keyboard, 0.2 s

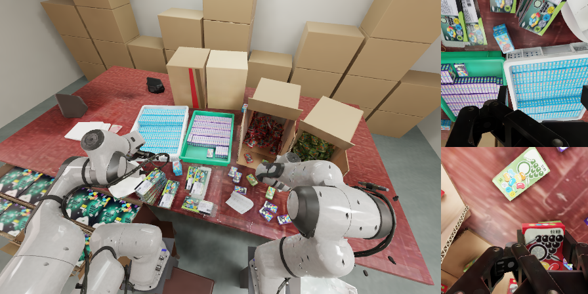R 322 959 525, -8 98 19, -92 0 -40, 46. L -363 684 499, 2 88 47, -99 -3 11, 88. Camera 1078, 2 77 64, 100 -2 0

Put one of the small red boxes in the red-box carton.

R> a4 r1 w30 e5 l1 x40
